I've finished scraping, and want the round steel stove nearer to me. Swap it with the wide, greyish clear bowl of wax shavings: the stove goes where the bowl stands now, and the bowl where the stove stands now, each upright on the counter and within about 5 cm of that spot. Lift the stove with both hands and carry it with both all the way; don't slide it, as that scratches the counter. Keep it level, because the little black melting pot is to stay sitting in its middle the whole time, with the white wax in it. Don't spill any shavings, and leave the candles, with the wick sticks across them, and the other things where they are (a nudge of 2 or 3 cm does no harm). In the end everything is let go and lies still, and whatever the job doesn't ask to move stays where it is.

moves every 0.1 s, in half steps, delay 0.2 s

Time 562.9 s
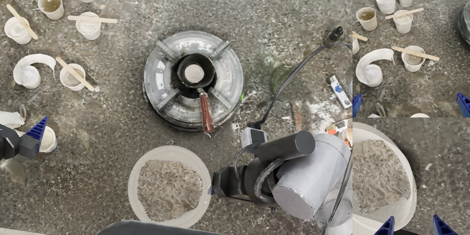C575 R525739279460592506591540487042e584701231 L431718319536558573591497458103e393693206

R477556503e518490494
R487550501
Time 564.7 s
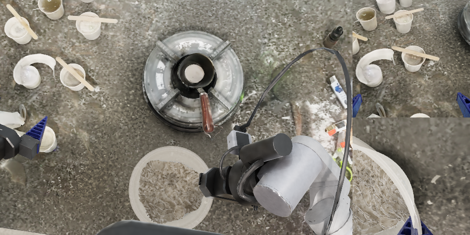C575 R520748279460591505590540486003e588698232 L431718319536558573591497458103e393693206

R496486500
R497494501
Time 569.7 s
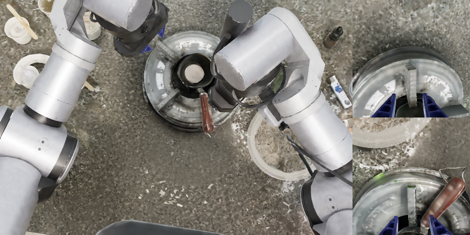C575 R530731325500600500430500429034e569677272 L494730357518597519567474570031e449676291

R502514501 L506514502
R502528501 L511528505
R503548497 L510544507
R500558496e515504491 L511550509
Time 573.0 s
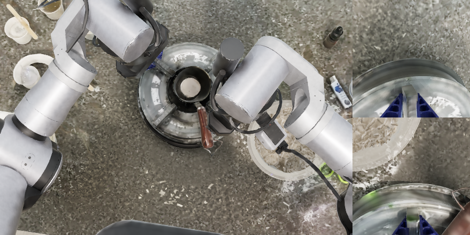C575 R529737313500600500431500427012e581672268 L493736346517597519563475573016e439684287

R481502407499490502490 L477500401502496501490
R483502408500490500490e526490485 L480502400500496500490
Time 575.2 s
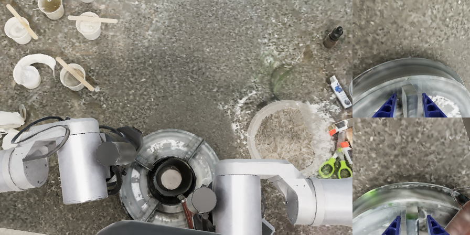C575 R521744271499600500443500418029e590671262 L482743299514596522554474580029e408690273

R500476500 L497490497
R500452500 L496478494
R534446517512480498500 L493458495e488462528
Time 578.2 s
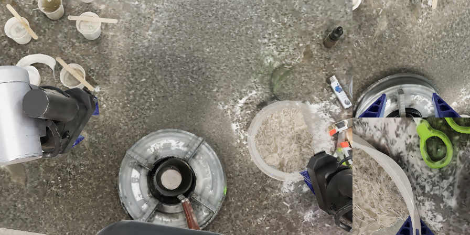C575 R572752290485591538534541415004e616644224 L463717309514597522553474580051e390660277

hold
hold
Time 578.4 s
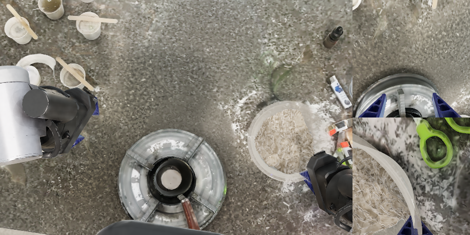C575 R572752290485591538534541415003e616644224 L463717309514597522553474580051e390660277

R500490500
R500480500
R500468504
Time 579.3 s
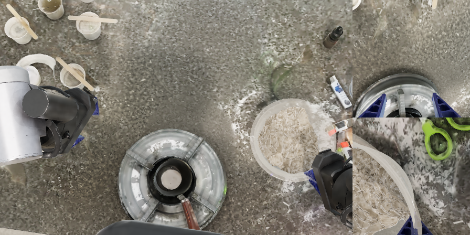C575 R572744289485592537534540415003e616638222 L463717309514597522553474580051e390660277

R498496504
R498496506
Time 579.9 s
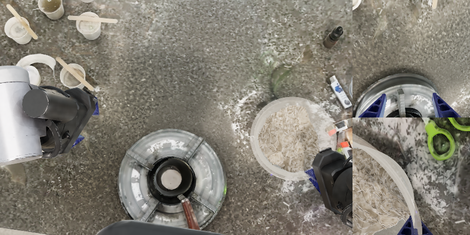C575 R572744290485591538534540415003e616637222 L463717309514597522553474580051e390660277

R485500515500498500498
R472500529500494500498
R452498551502492501498
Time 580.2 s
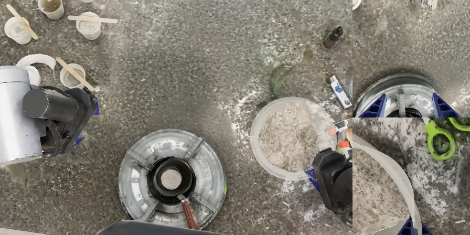C575 R571744290485592537534540415003e616638223 L463717309514597522553474580051e390660277

R439498565500490500498
R424496576500486500498
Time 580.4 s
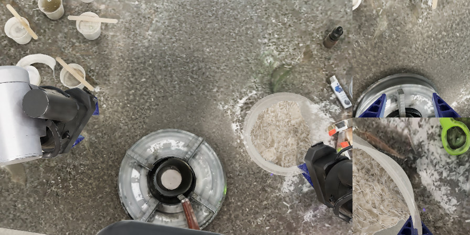C575 R567744294484592537537540416003e615641227 L463717309514597522553474580051e390660277

R420498581502486501498
R414498579502488501498
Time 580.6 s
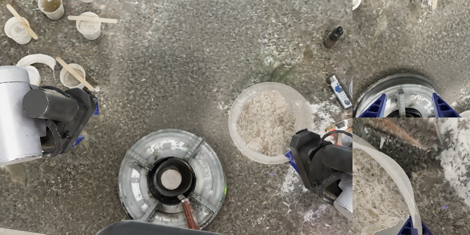C575 R560744301482592536541540418003e614647234 L463717309514597522553474580051e390660277

R416498575500488500498
R409496570500486500498e442554575
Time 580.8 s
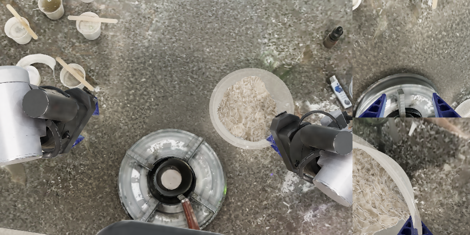C575 R551744309480591535545540420003e610652243 L463717309514597522553474580051e390660277

R408498567501488498498e435552570
R419514557502490501498
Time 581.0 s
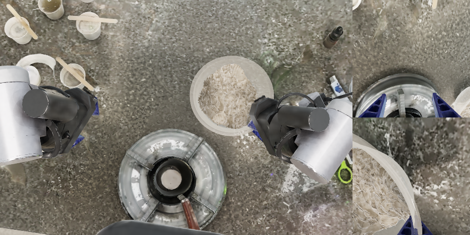C575 R541744316478592534549540423003e604657251 L463717309514597522553474580051e390660277

R434528548502490501498
R467540525
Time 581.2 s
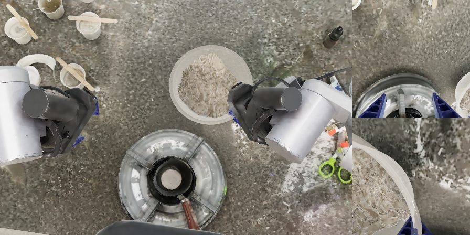C575 R531744323476591533553541425003e598663258 L463717309514597522553474580051e390660277

R492542509
R509534499
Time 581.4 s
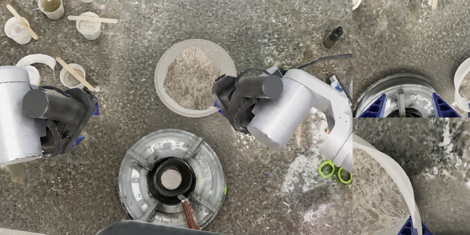C575 R525747327475591533555541427003e592666262 L463717309514597522553474580051e390660277

R504520495
R503508499498500499539
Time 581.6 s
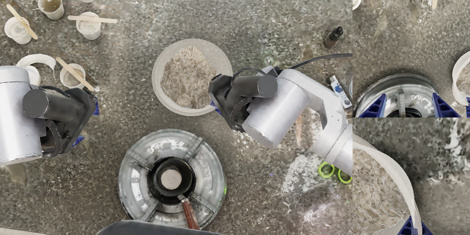C575 R525751328475591533555541427003e591668263 L463717309514597522553474580051e390660277

R501504498498500499539
R501502498498502499528
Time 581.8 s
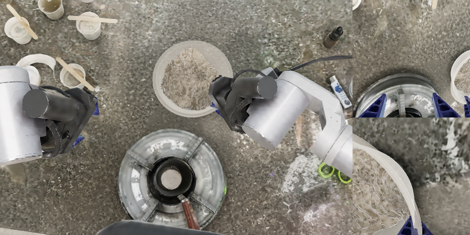C575 R525752328475591533555541427008e590668263 L463717309514597522553474580051e390660277

R501502498500500500509
hold
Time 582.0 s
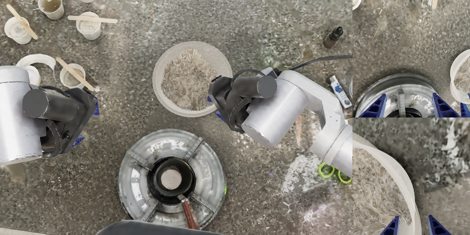C575 R525752328475591532555541427032e590668263 L463717309514597522553474580051e390660277

R503504497
R503504497
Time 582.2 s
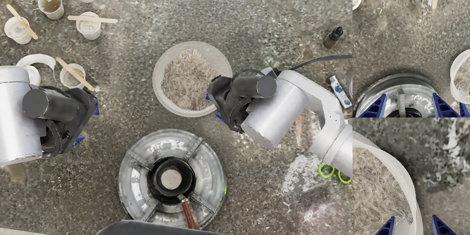C575 R524752328475591533555541427040e590668263 L463717309514597522553474580051e390660277

hold
hold
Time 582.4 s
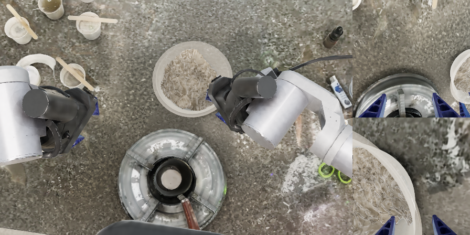C575 R525752328475591532555541427040e590668263 L463717309514597522553474580051e390660277

hold
hold
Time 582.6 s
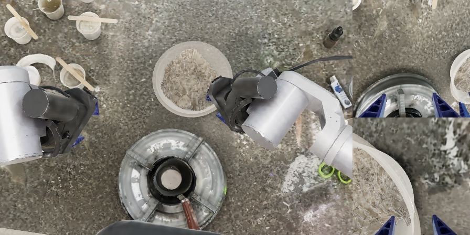C575 R525752327475591532555541427040e591668263 L463717309514597522553474580051e390660277

R508474492
R514450482
R515412480500500500517
R515390474500500500517
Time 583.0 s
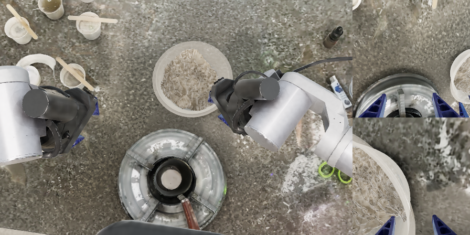C575 R526750326476592532555540427040e592666262 L463717309514597522553474580051e390660277

R512396483504498502524
R508418486502498501517e520472484
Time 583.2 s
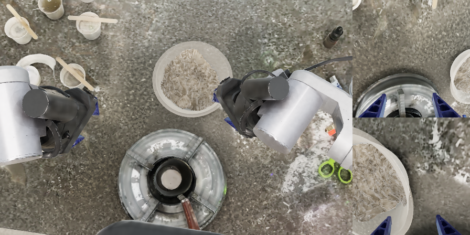C575 R529740323476592531555539426052e596661260 L463717309514597522553474580051e390660277

R502456494502500501509e508492492
R497484501
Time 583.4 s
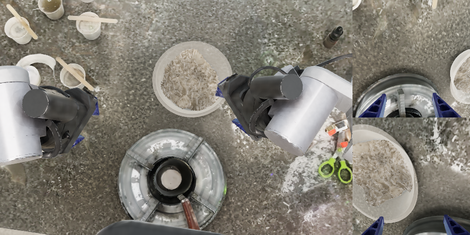C575 R530730321476592532555540427067e599656259 L463717309514597522553474580051e390660277

R499500497
hold
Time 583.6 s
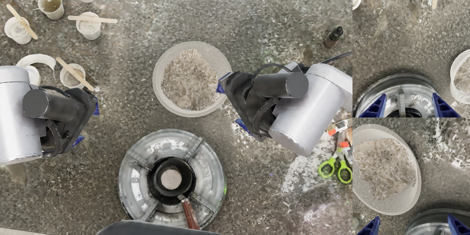C575 R530727321475591533555541427072e600656258 L463717309514597522553474580051e390660277

hold
hold
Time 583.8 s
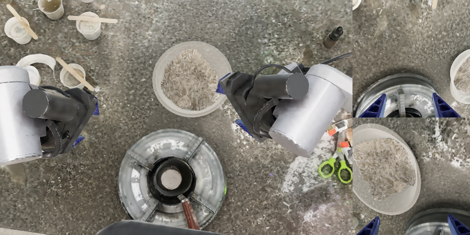C575 R530727320475591533555541427072e600655258 L463717309514597522553474580051e390660277

hold
hold
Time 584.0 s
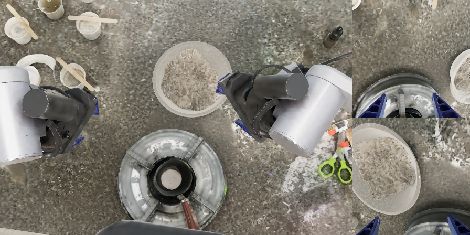C575 R530727320475591532555541427072e600656258 L463717309514597522553474580051e390660277

hold
hold
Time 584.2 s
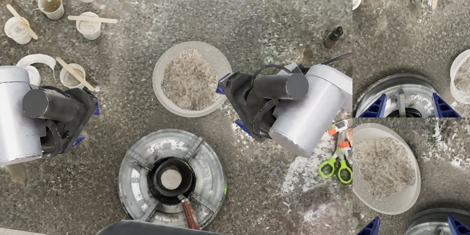C575 R530727320475591533555541427072e600656258 L463717309514597522553474580051e390660277

hold
hold
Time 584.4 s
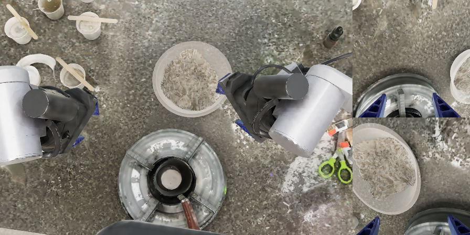C575 R530727320475591533555541427072e600656258 L463717309514597522553474580051e390660277

hold
hold
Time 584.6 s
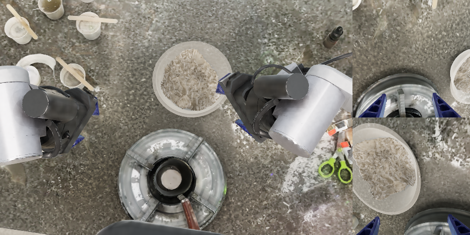C575 R530727320475591533555541427072e600656258 L463717309514597522553474580051e390660277

hold
hold
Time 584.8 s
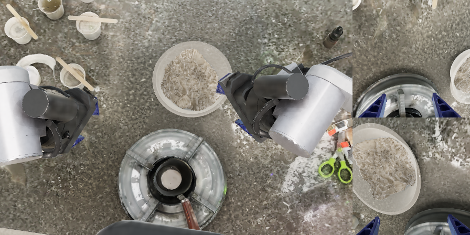C575 R530727320475591533555541427072e600656258 L463717309514597522553474580051e390660277

hold
hold
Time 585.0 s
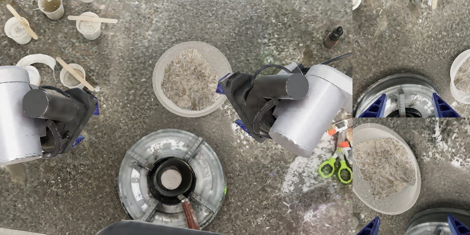C575 R530727320475591533555541427072e600656258 L463717309514597522553474580051e390660277

done
